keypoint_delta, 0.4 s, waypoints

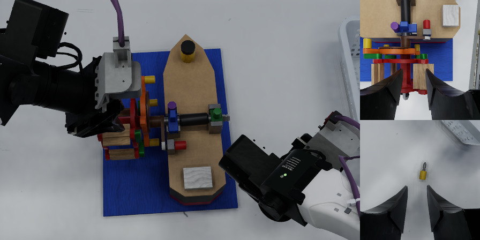R 230 787 214, 55 65 53, 73 -5 -69, 30. L -88 665 271, 76 65 5, 7 0 -100, 33. Camera 860, 1 93 37, 100 -1 0

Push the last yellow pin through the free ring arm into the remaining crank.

R499498505513512479507512461 L500501499500501497499500506
